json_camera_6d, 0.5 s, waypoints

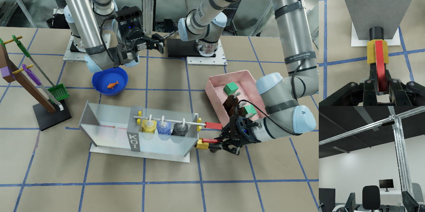R -29 -149 501, 42 59 -69, -90 36 -23, 78. L 243 150 727, -54 37 75, 11 -86 50, 20. Camera 796, 7 -50 -87
{"right": {"position": [-0.029, -0.149, 0.501], "rotation": [-0.118, -0.722, -0.681, -0.902, 0.365, -0.231], "gripper": 0.078}, "left": {"position": [0.243, 0.150, 0.727], "rotation": [-0.832, -0.357, -0.426, 0.111, -0.858, 0.501], "gripper": 0.020}}

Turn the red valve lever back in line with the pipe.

{"right": {"position": [-0.029, -0.149, 0.501], "rotation": [-0.118, -0.723, -0.681, -0.902, 0.364, -0.231], "gripper": 0.078}, "left": {"position": [0.245, 0.150, 0.724], "rotation": [-0.829, -0.377, -0.414, 0.137, -0.854, 0.502], "gripper": 0.037}}
